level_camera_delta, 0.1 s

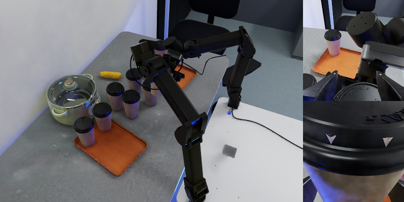R 35 836 929, -51 26 -82, -85 -4 52, 71. L 32 713 949, 29 39 88, 95 -3 -30, 45. Camera 1111, 0 72 70, 100 0 0

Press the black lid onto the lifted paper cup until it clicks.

R495530534505517490460 L497497483501497499539
